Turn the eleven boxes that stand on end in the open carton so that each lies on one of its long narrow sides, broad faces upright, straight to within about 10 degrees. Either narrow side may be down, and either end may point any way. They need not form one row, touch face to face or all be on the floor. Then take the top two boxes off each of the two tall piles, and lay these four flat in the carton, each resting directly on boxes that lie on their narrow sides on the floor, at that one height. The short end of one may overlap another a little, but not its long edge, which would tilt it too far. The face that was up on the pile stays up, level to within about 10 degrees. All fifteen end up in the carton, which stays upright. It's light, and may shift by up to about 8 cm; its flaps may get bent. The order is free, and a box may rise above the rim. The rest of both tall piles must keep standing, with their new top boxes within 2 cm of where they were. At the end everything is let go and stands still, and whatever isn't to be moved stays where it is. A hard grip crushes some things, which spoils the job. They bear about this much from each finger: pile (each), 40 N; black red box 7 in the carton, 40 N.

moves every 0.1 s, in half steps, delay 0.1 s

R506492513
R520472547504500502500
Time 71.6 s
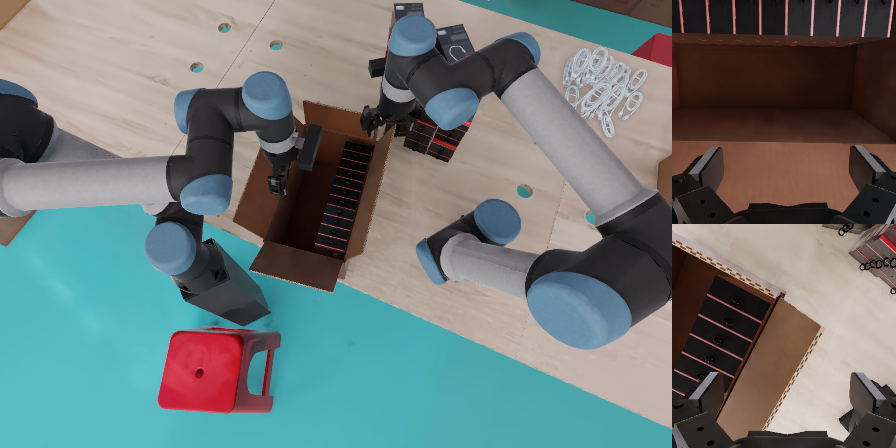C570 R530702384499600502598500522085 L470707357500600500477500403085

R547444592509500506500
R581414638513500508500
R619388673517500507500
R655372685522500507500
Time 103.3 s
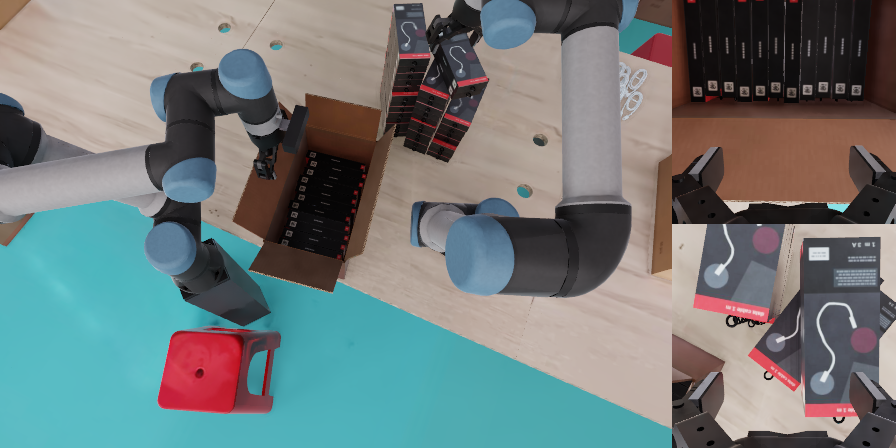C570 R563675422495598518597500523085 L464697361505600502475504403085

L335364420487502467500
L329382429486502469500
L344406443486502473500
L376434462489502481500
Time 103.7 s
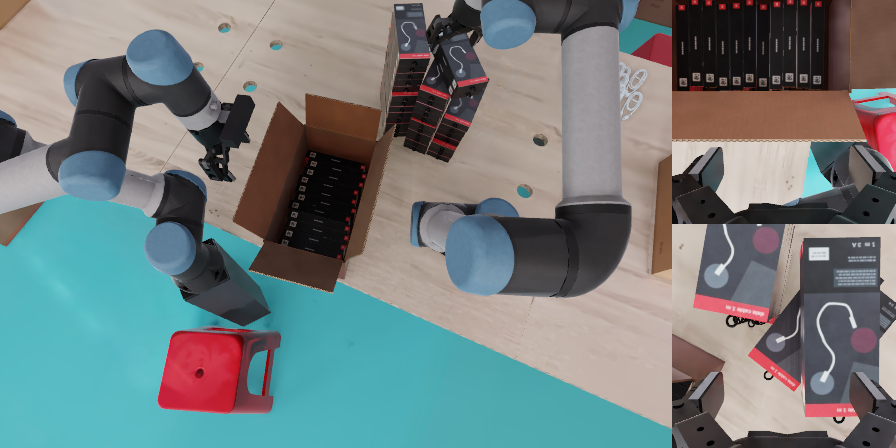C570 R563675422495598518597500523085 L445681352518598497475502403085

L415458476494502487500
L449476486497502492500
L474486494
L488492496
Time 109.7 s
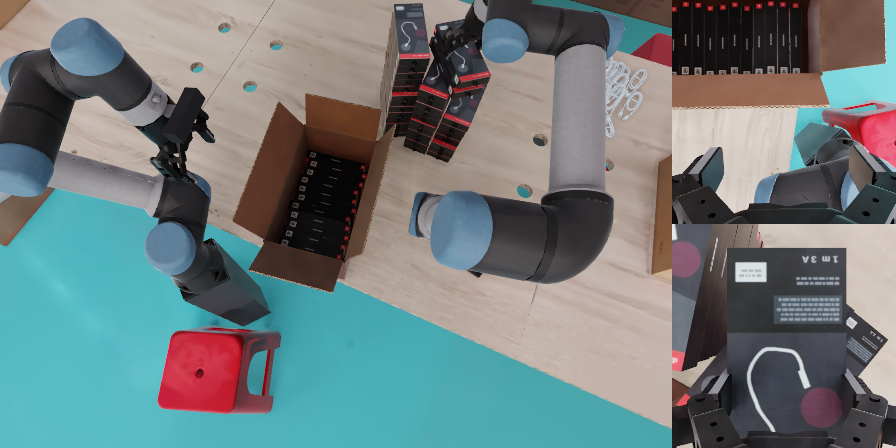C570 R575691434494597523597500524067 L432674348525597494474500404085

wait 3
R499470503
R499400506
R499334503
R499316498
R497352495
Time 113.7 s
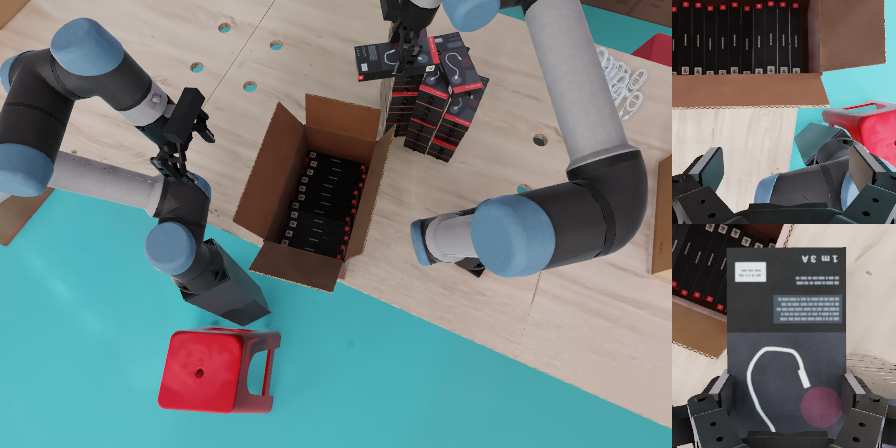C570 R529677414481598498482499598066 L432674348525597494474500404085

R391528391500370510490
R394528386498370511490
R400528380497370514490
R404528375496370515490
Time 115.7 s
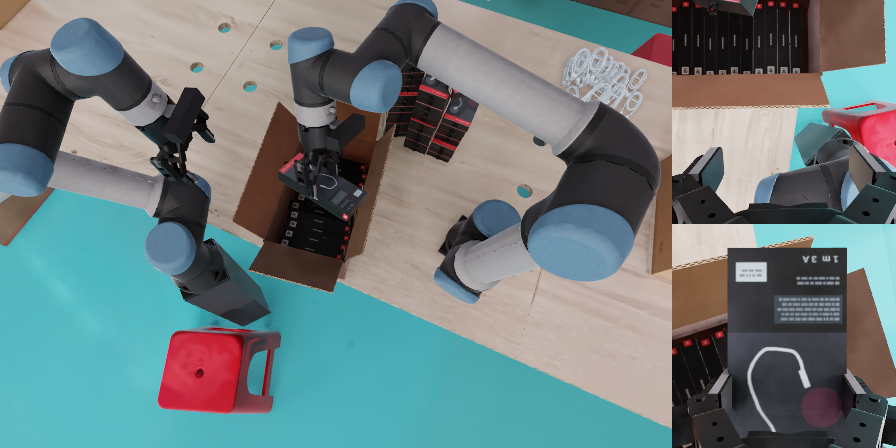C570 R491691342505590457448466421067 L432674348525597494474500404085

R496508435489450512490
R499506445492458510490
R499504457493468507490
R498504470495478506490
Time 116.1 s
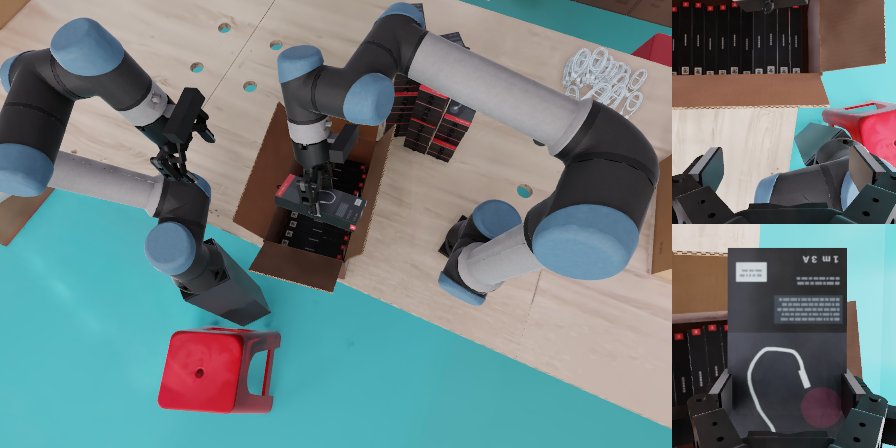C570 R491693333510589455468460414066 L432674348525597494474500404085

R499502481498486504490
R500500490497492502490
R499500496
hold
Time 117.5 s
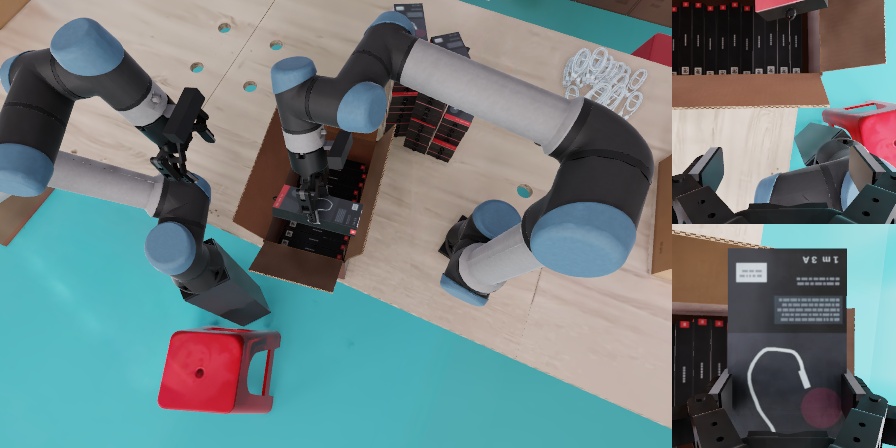C570 R489698331512588454476458413066 L432674348525597494474500404085

R455750516
R470702509
R484706501
R498698494
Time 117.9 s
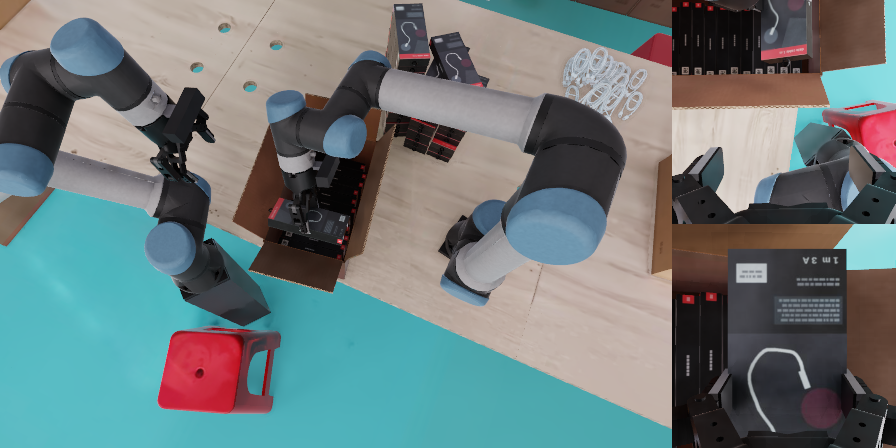C570 R483723334511588454476458413067 L432674348525597494474500404085

R506686491
R511654488
R512606489
R510564490
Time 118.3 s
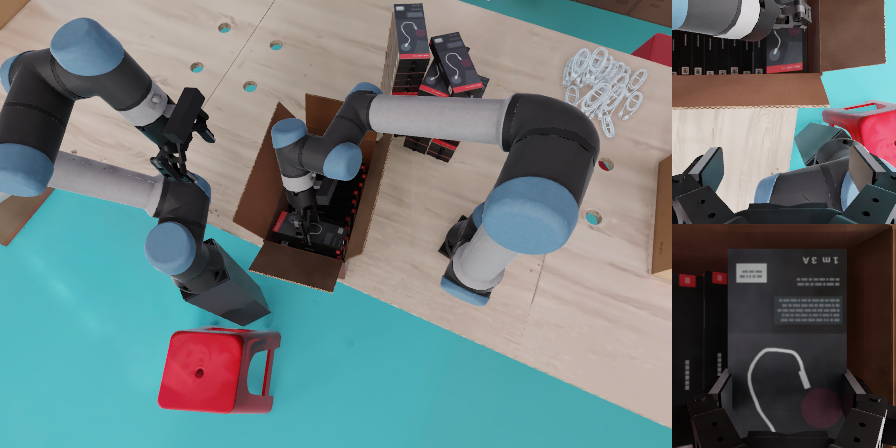C570 R482744334511588455476458412067 L432674348525597494474500404085

R508536494
R507518495
R505512497
R505506497
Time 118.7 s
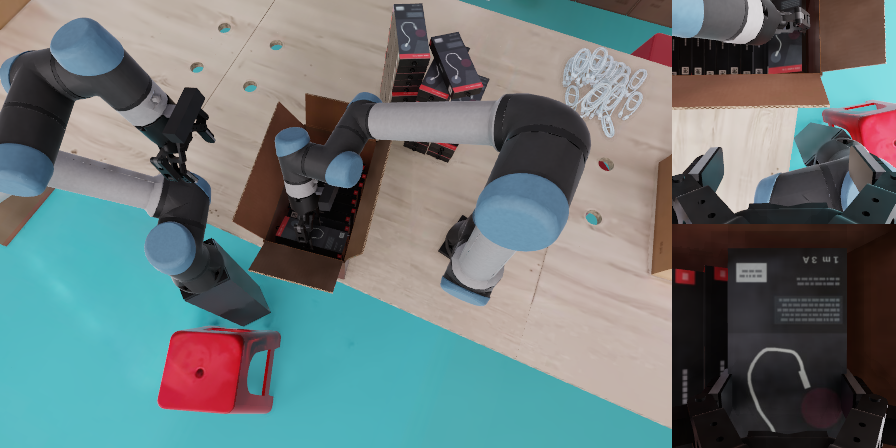C570 R483750333512588455476458412066 L432674348525597494474500404085

R503502498
hold
hold
hold
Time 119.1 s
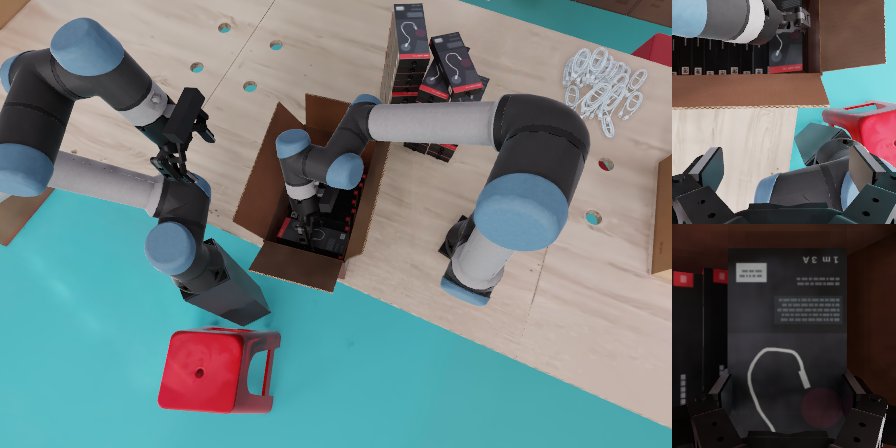C570 R484751333512588455475458413067 L432674348525597494474500404085

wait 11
R499508496
R499512491
R498516490502500499490
R500520486
R501520487
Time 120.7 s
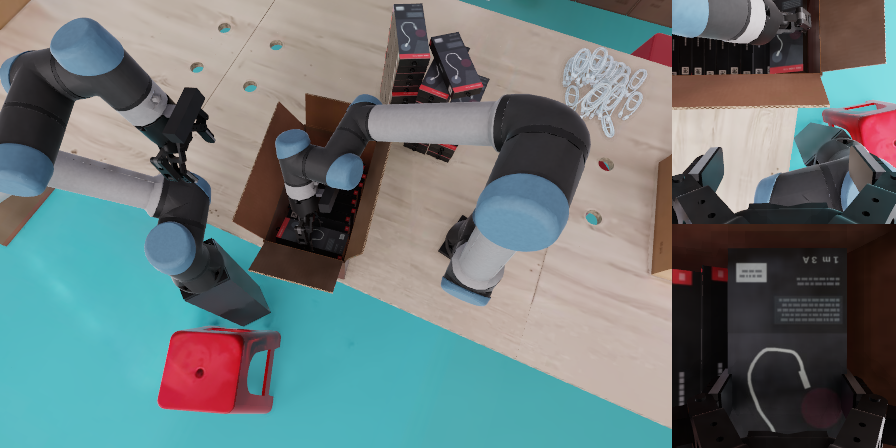C570 R483751332512589455476459412067 L432674348525597494474500404085

R503520491
R504520492
R504518495499498498518
R505514497499498498518
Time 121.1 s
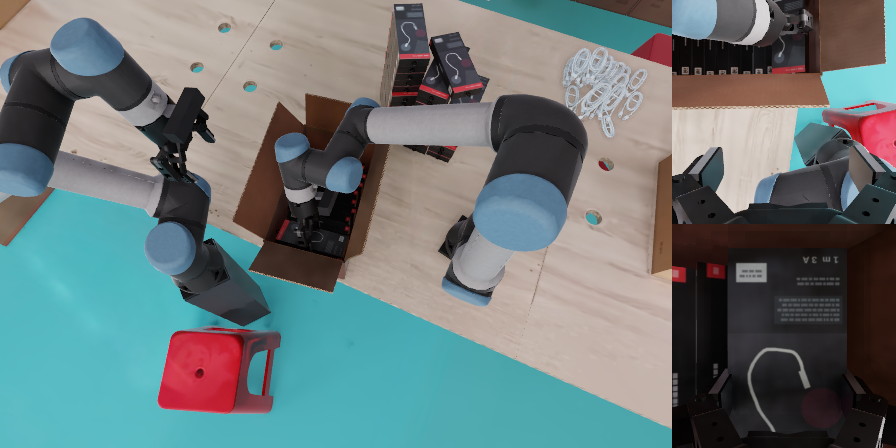C570 R483752331512589456476459412067 L432674348525597494474500404085

R505512497499498498518
R505510497499500498518
R506498501499500498517
R506486505
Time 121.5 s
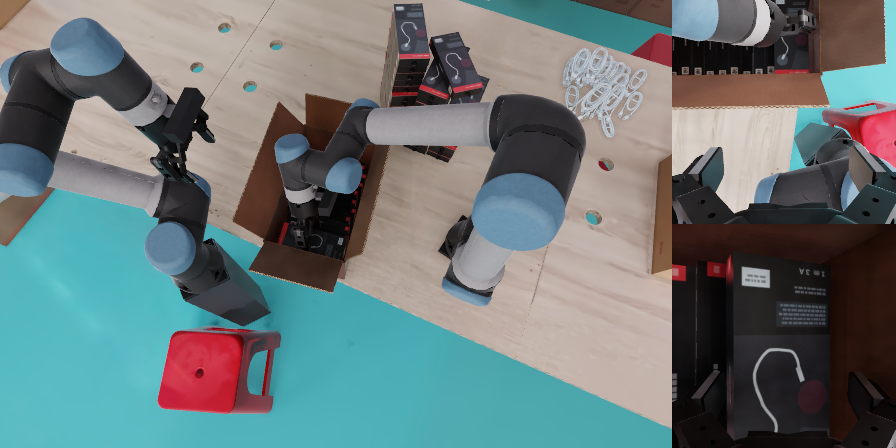C570 R483753331512589455476459412084 L432674348525597494474500404085

R507476510
R507478510
R504482509
R503488508
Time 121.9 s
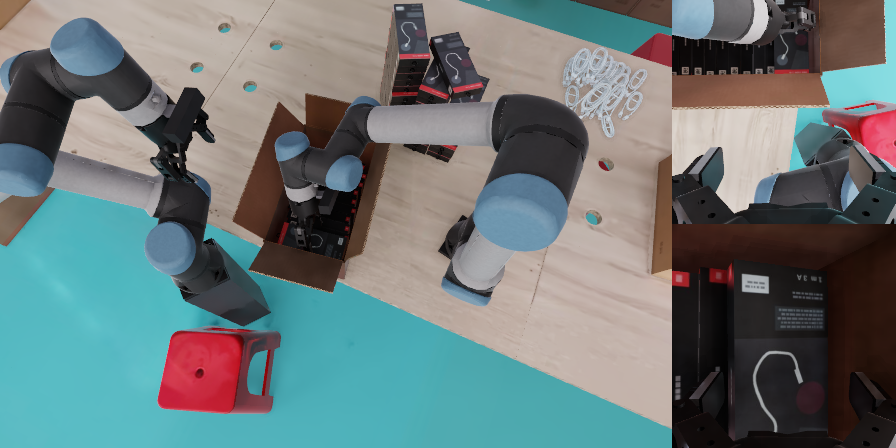C570 R483751332513588455476459412084 L432674348525597494474500404085

R501492504
R501494504
R499496503
R499498503
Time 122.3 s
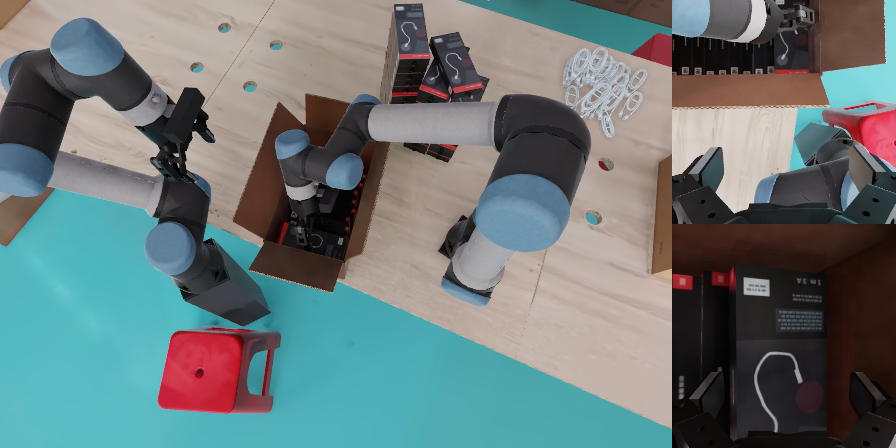C570 R484750332513588455476459412084 L432674348525597494474500404085

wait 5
R500472514507500500500
R508402550527500501500
R528306593550500502500
R528318586547500501500
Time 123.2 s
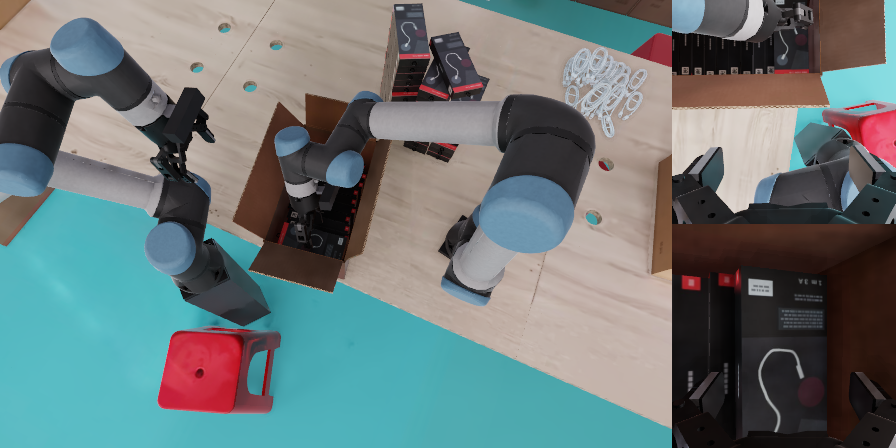C570 R484746335512590458476462411084 L432674348525597494474500404085

R554250603562502501500
R548306576547502501500
R572276576553506502500
R575300563547506504500
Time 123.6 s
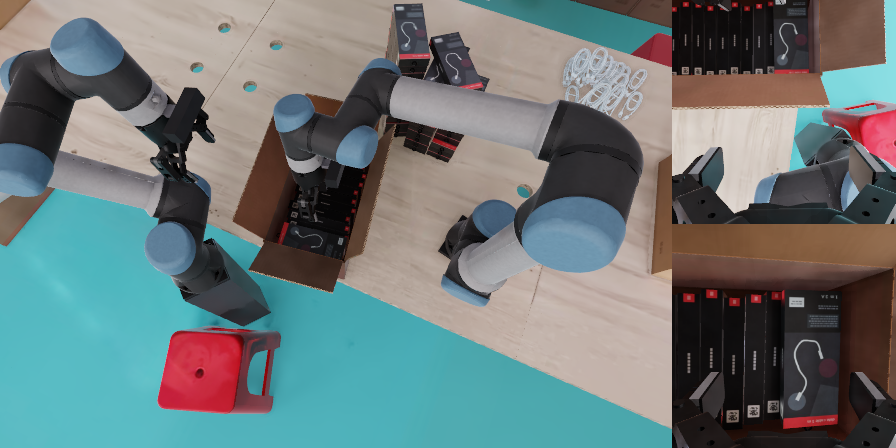C570 R488720346512597480476483404084 L432674348525597494474500404085

R561348546536504502500
R544398528523504501500
R525444515513502501500
R513472508507502500500
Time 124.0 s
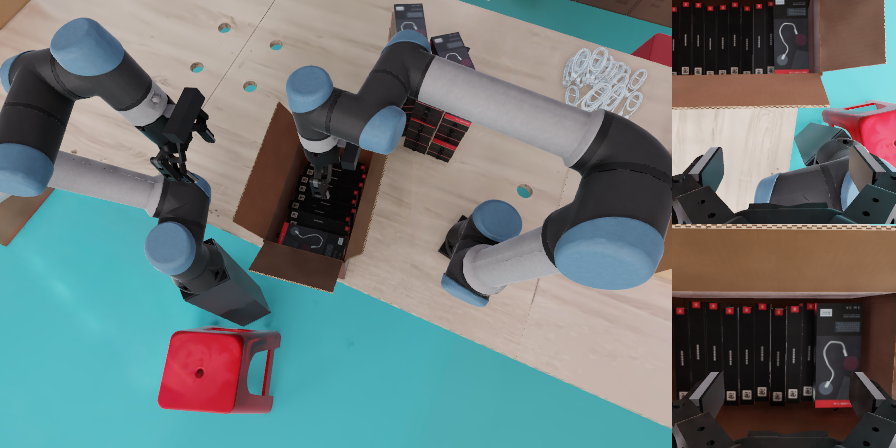C570 R496701352510599495474498403084 L432674348525597494474500404085

R505488504
R503494501
hold
hold
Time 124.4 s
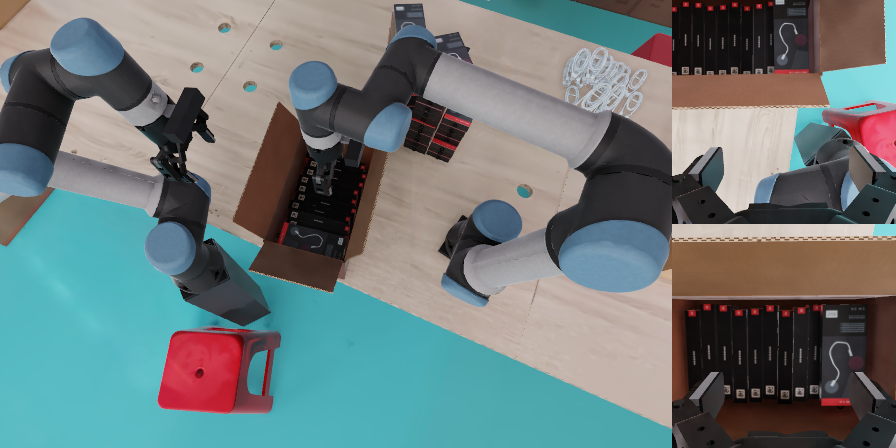C570 R497698353510599497474500404084 L432674348525597494474500404085

hold
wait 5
R498500511498502501500
R497494541497514499500
R497486590496530498500
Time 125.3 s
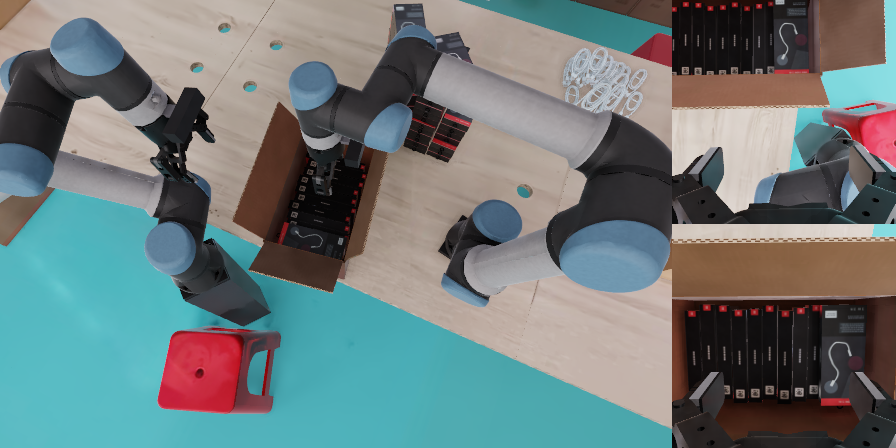C570 R497698353510599497473500404084 L432674348525597494474500404085

R501476645497550495500
R512468703495568493500
R533460755494586492500
R532468711495570493500
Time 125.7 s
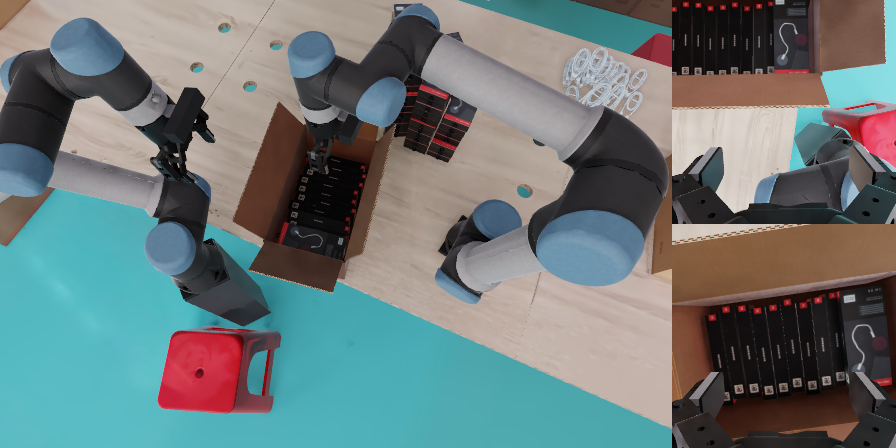C570 R496696368511599494457499410084 L432674348525597494474500404085

R558464739494580495500
R589464759493588493500
R580470710494572495500
R611470734493582493500
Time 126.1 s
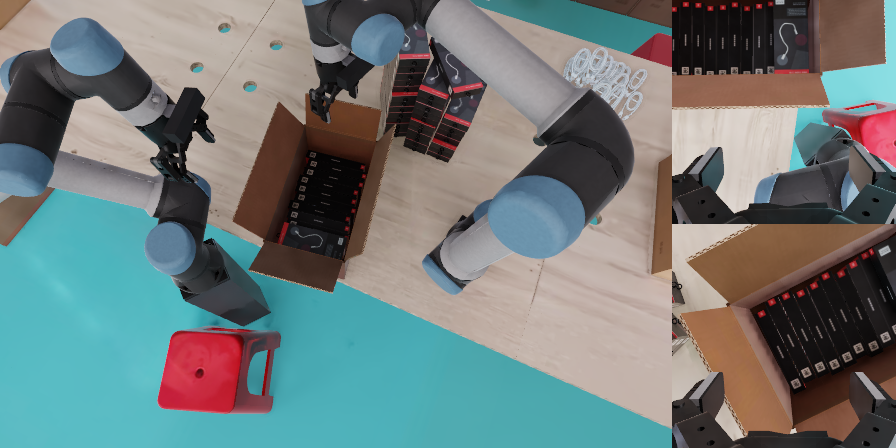C570 R502691396510599488430499429084 L432674348525597494474500404085

R643470742491588494500
R621476693492570496500
R648476699492576496500
R664478691492574496500
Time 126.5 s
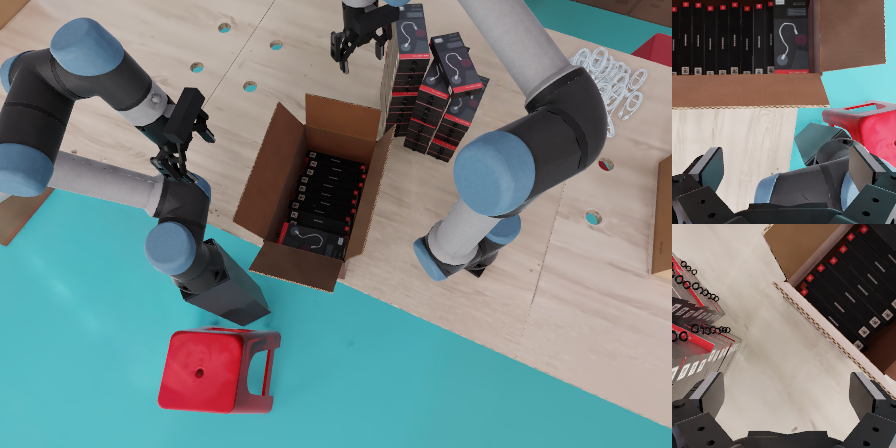C570 R516688423508598482410499455084 L432674348525597494474500404085

R633482646493558497500
R642484638493558497500
R631488616493552497500
R613490592496542498500
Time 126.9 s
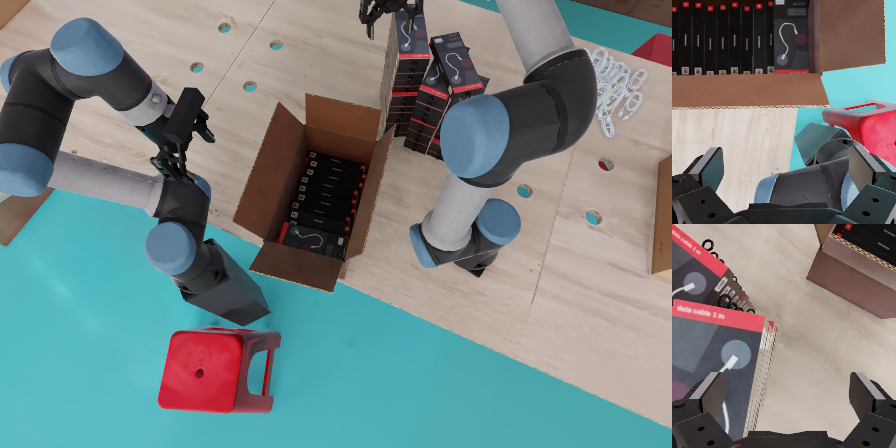C570 R532685442504597478402499480084 L432674348525597494474500404085

R582494565496530498500
R552496540499518498500
R529498521499510498500
R517500510
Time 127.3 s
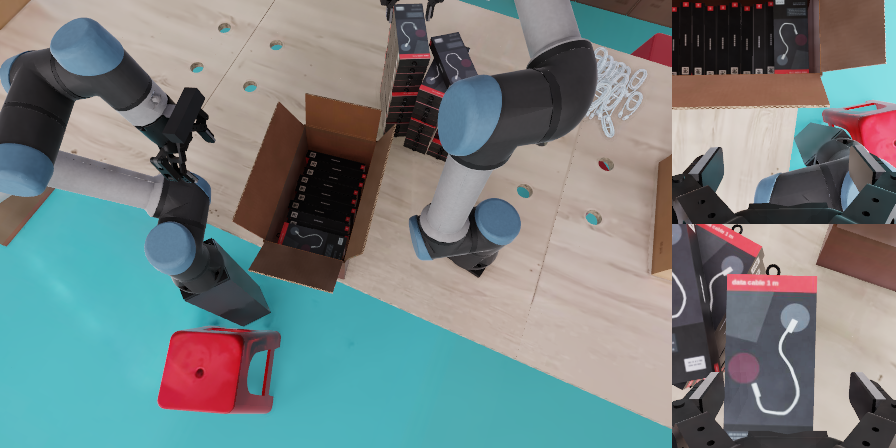C570 R543684451501597476400500494084 L432674348525597494474500404085

R509500506
R507500503
R505500504
R504500502
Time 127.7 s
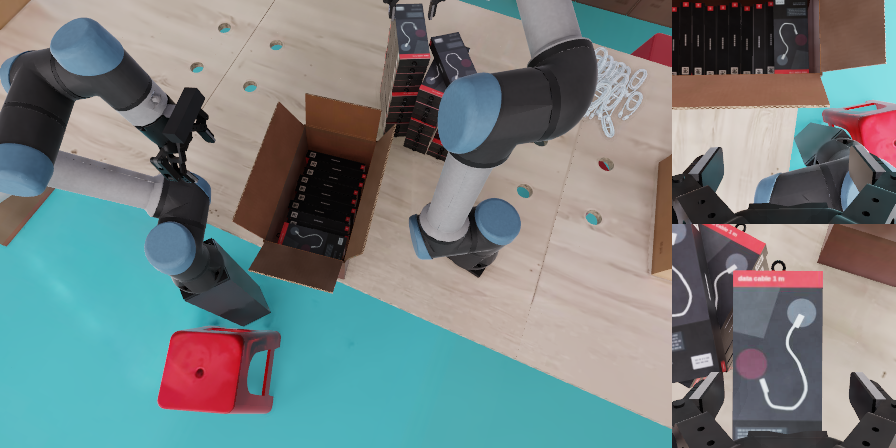C570 R544684452501597476400500496084 L432674348525597494474500404085

hold
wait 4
R502512499
R503524498
R506534498
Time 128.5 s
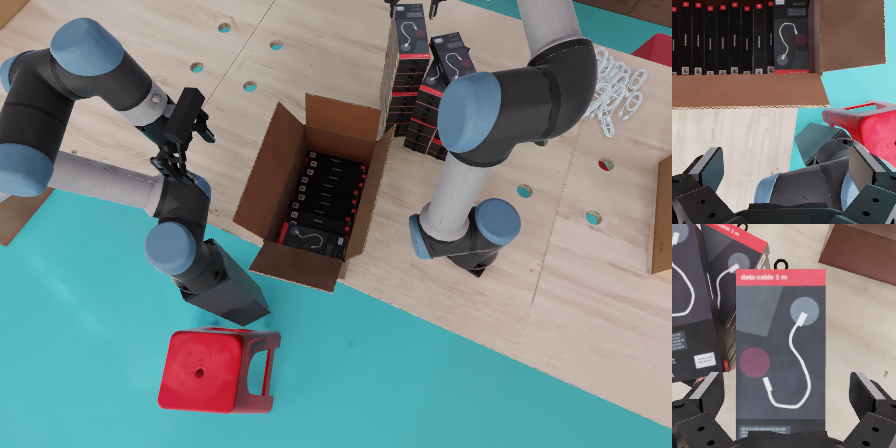C570 R545684452501597476400500496084 L432674348525597494474500404085

R508540497
R509538499
R508536497
R506534498
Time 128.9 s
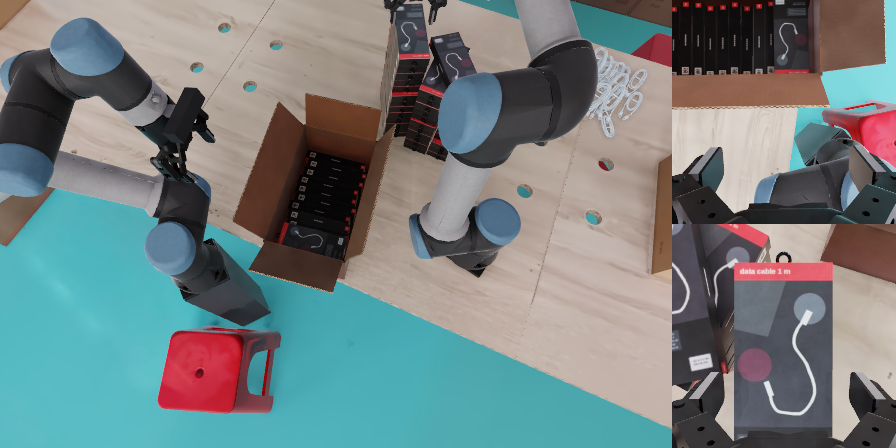C570 R545689452501597475400500496084 L432674348525597494474500404085

R503532498
R502530496
R501528497
R501524497
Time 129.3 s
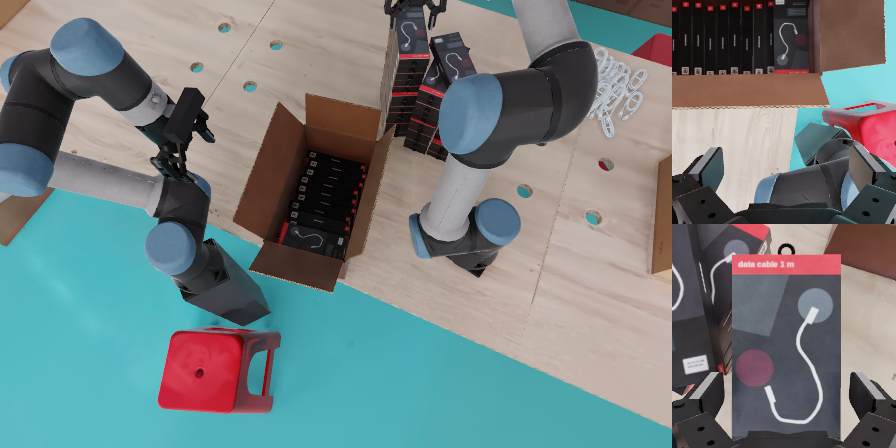C570 R546693452501597475400500496084 L432674348525597494474500404085

R501520497
R501516497
R501510497501500502470
R501506497501500502470
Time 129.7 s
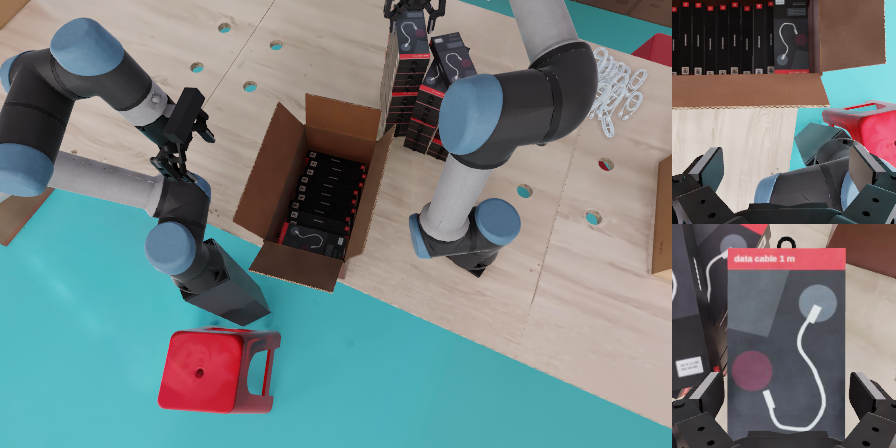C570 R546695452501597475400500496084 L432674348525597494474500404085

R501504497501500502470
hold
R501500497500500500479
R501500497500500500489
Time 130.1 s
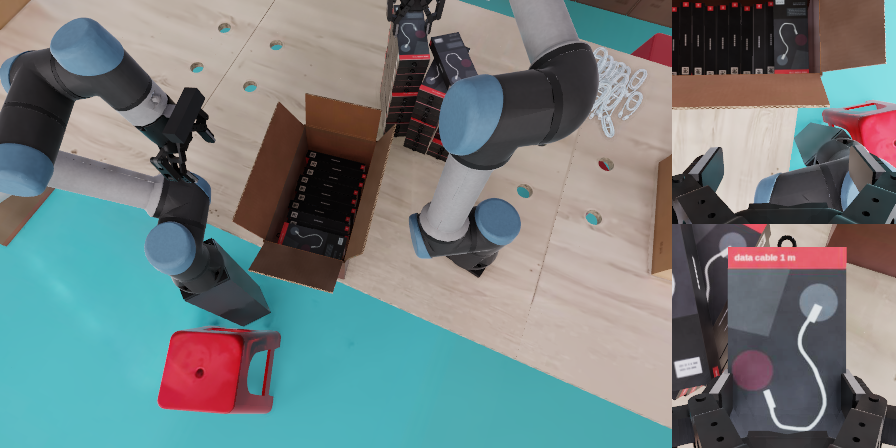C570 R546696452501597476400500496066 L432674348525597494474500404085

R501488497500500500489
R501476497500500500489
R500464500
R500464500
R500472500
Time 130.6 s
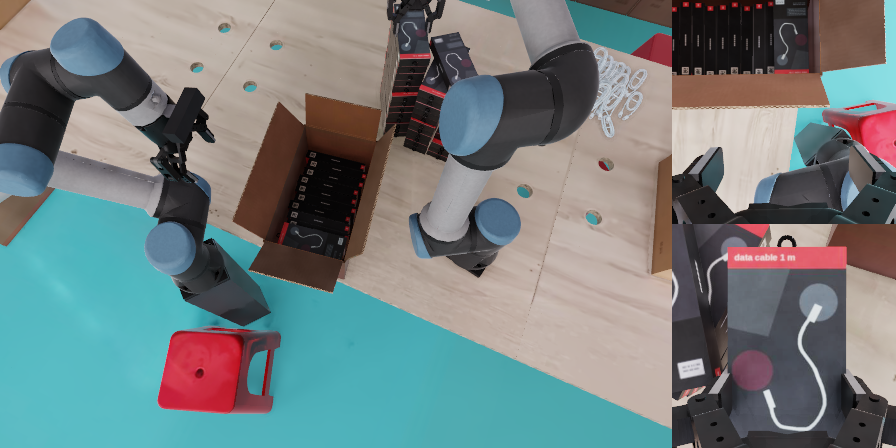C570 R546694452501597476400500496066 L432674348525597494474500404085

R501482502
R499490503
R499492503
R499494503
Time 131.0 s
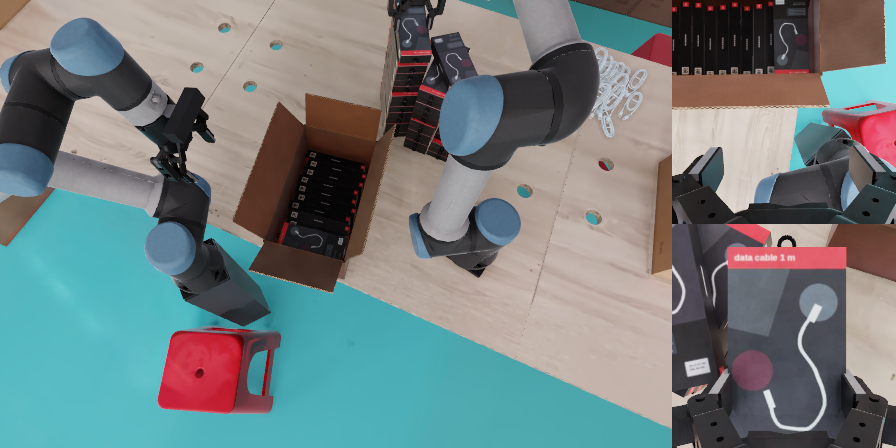C570 R546692452501597476400500496066 L432674348525597494474500404085

R499496503
hold
hold
hold
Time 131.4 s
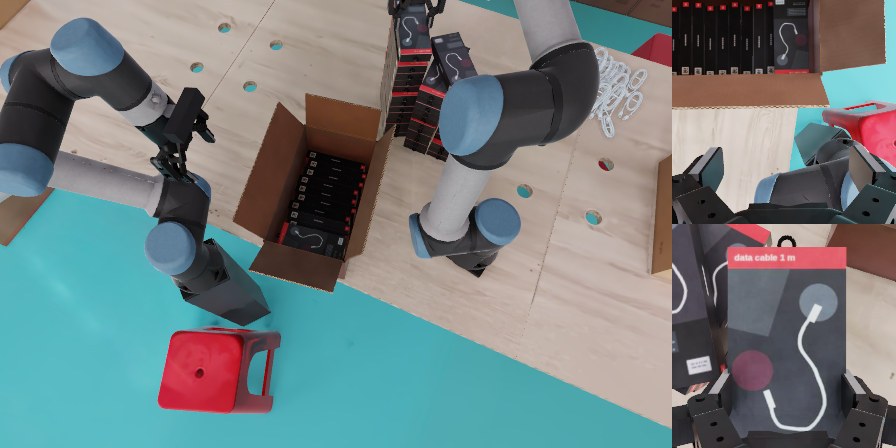C570 R546691452501597476400500496066 L432674348525597494474500404085

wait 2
R492502491499494498490
R467504469501480494490
R431508436505460489490
R392512393509436482490
R360514351515412475490
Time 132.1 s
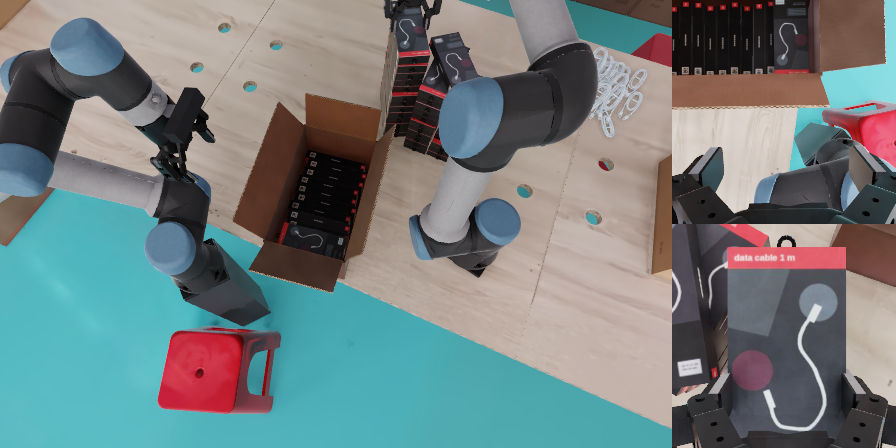C570 R542691449504597477401502489066 L432674348525597494474500404085

R341516313520392469490
R376512345517412476490
R377510325521404474490
R385508312522398472490
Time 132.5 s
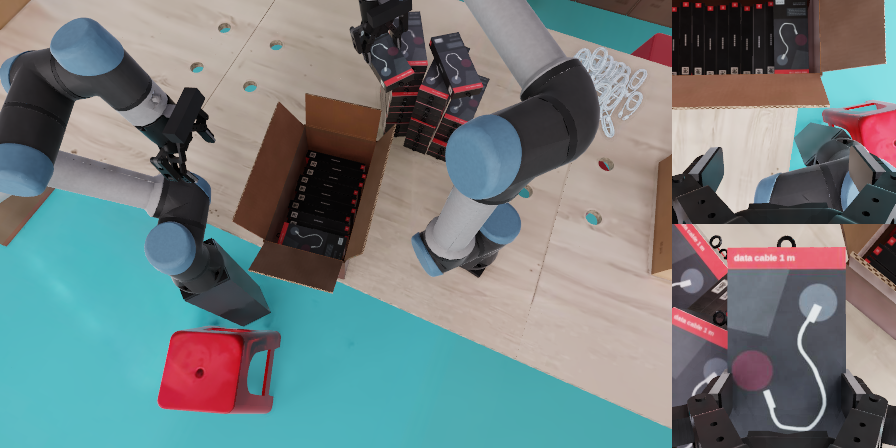C570 R525693431522597488413514454066 L432674348525597494474500404085

R387506291527388472490
R397504284528384471490
R415500293528390473490
R435498321524406479490
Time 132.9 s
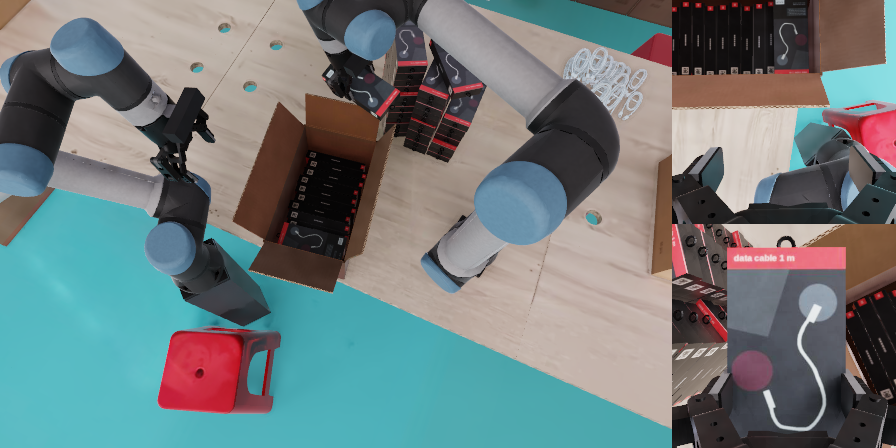C570 R512694408534594510443529423066 L432674348525597494474500404085

R457498364519430485490
R475498411513454491490
R487500446508474494490
R495500472505486497490
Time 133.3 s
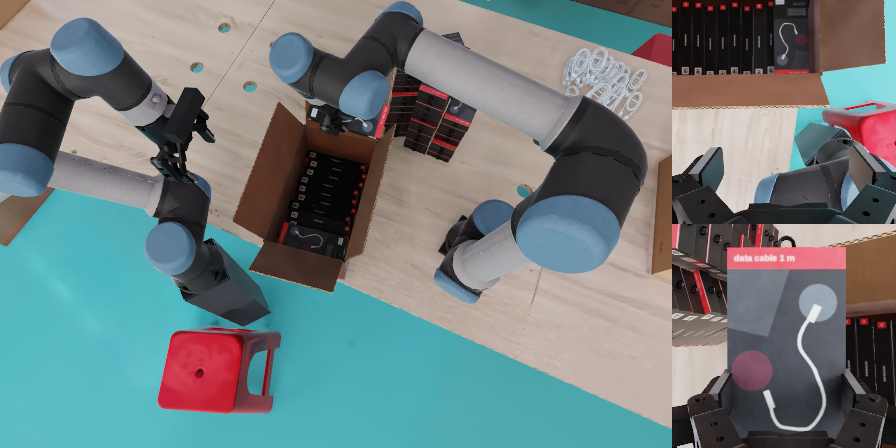C570 R505694391534589529472539412066 L432674348525597494474500404085

R499500484502492499490
R502500492
R501500494
R502500496
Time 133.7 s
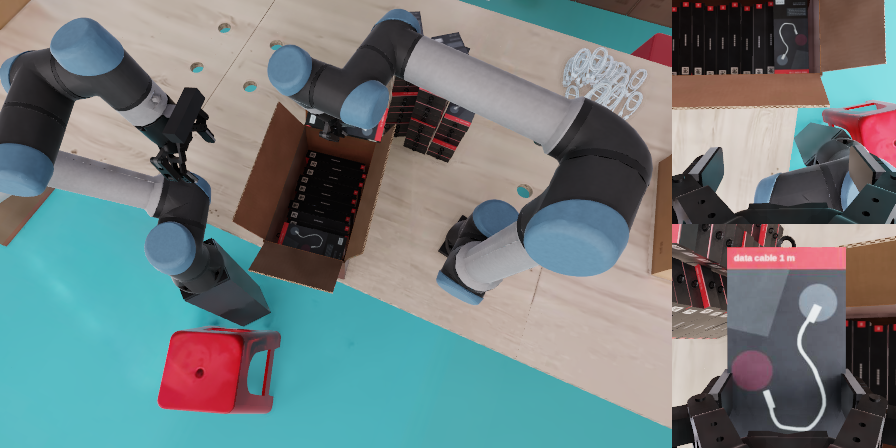C570 R505694388534589531476540412067 L432674348525597494474500404085

hold
hold
hold
hold
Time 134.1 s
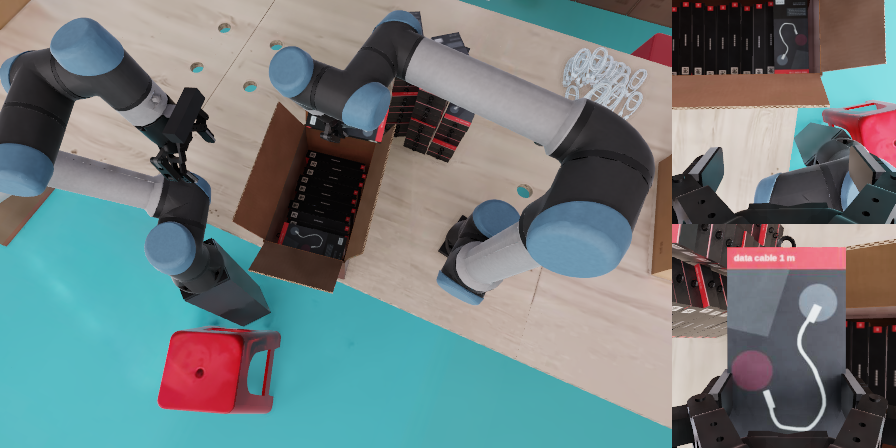C570 R505694388533589531477540411067 L432674348525597494474500404085

hold
R495514503
R482550510
R467602516
R454660522
R449712521
R454748515
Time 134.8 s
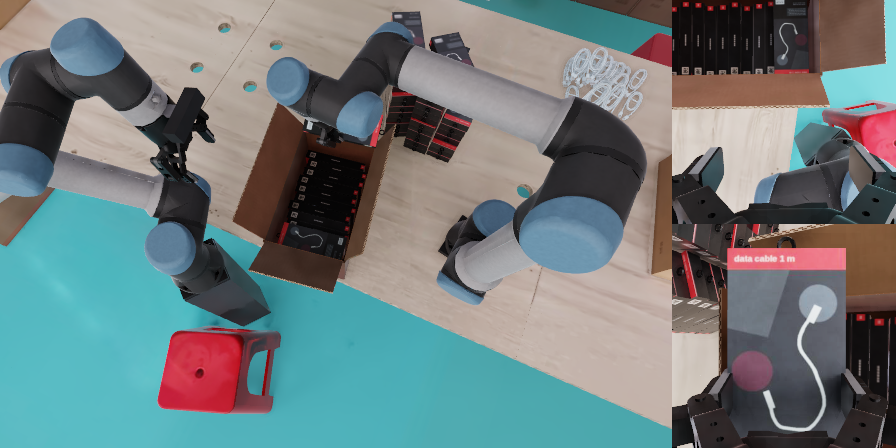C570 R502703389533589532477540411067 L432674348525597494474500404085

R470700509
R481704501498502501490
R494694492
R502684489
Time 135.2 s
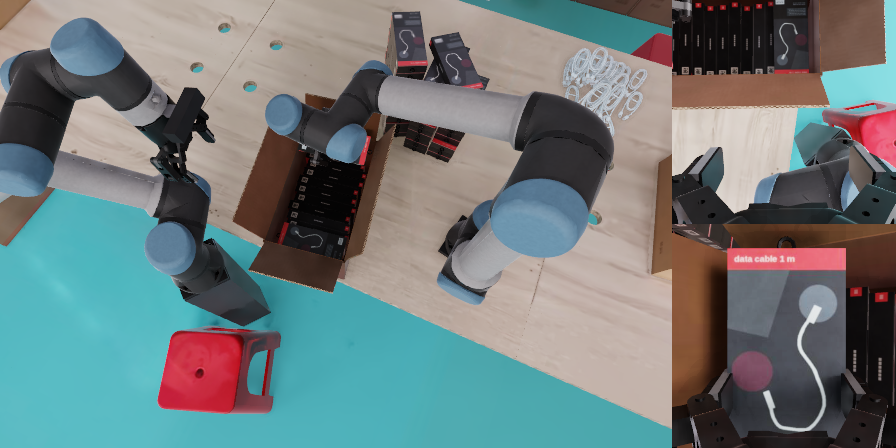C570 R497729391533589532477540411067 L432674348525597494474500404085

R505652487
R506606488
R506564491
R504534495
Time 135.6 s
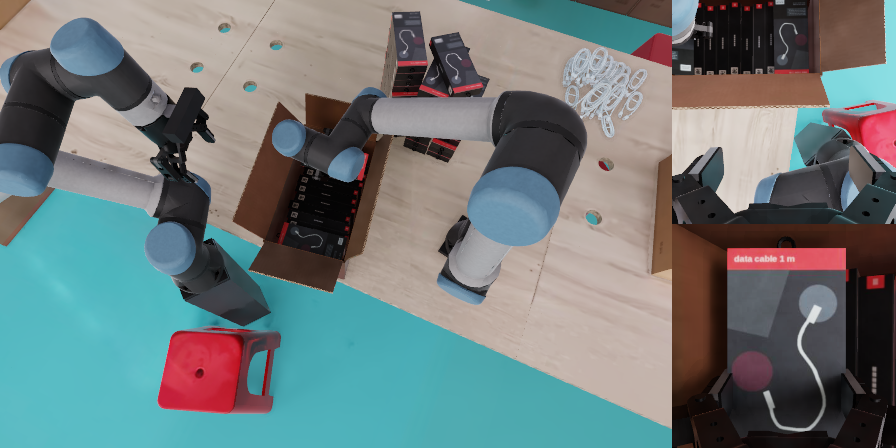C570 R498748390533589531476540411067 L432674348525597494474500404085

R502518496
R501510497
R501508497
R500506500
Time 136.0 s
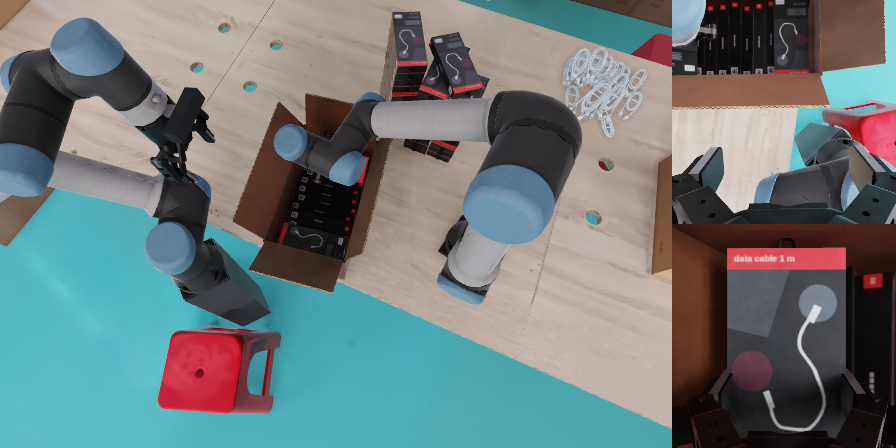C570 R498750389533589531476540411067 L432674348525597494474500404085

hold
hold
hold
hold
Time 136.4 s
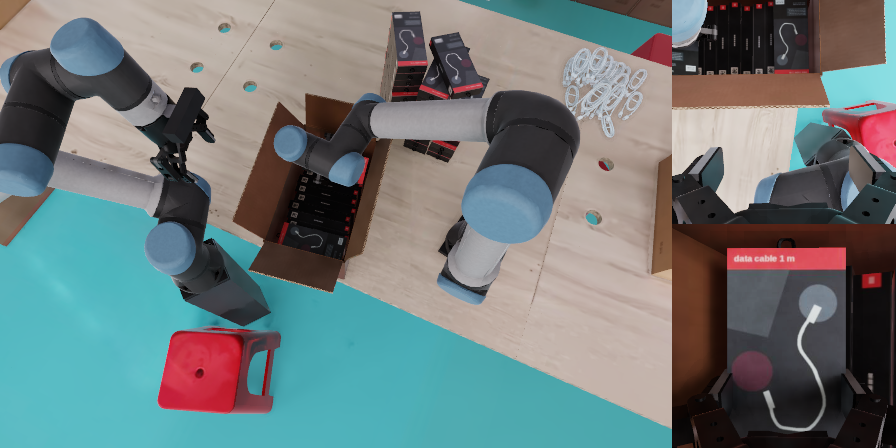C570 R498751389533589531476539411067 L432674348525597494474500404085

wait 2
R498502504
R498506508
R498510511
R496512512502500499490
R498514511
R500514507
R501512504502500499519
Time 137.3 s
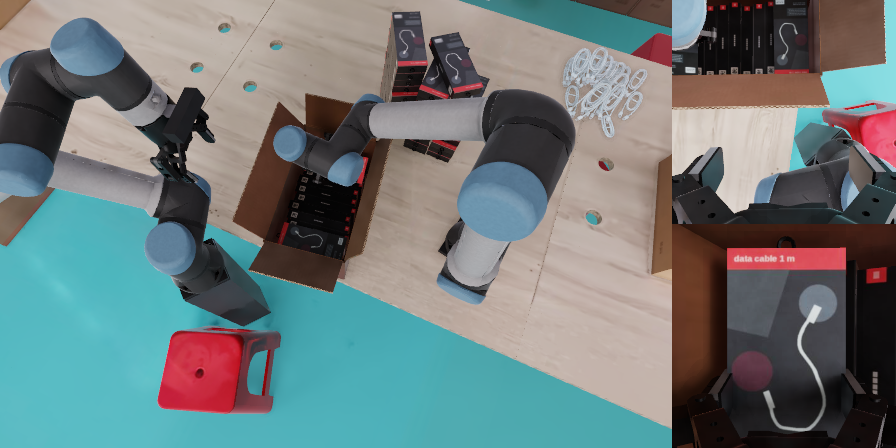C570 R498753390533589531476540411067 L432674348525597494474500404085

R501508504500500500519
R501506502500500500519
R501504502500500500519
R501492497500502500516
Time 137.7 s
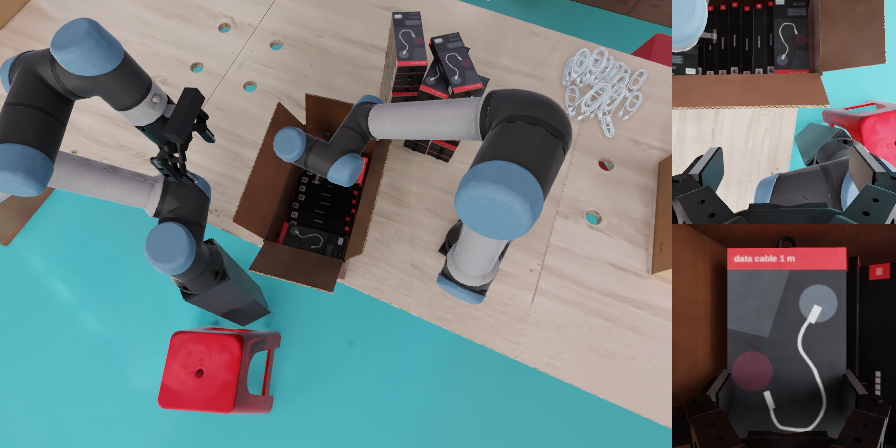C570 R497754391533589531476540411076 L432674348525597494474500404085

R499480491
R498470487
R498470490
R496476491
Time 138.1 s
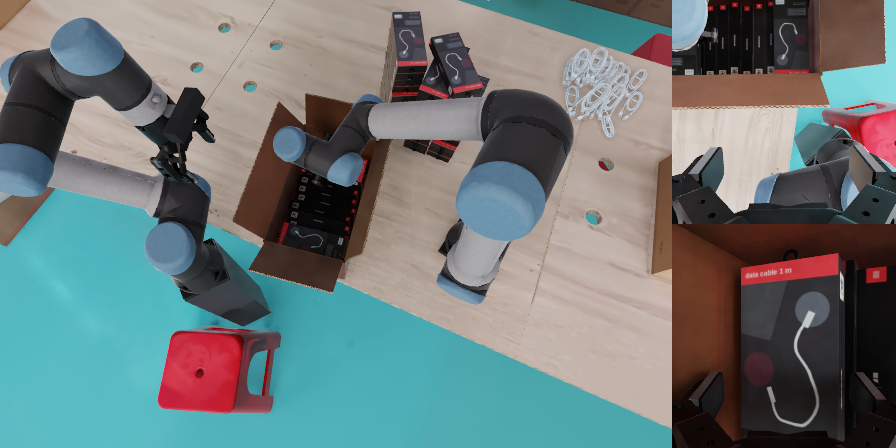C570 R498753390534589531476540412085 L432674348525597494474500404085

R497482495
R496488498
R496490498
R494492499
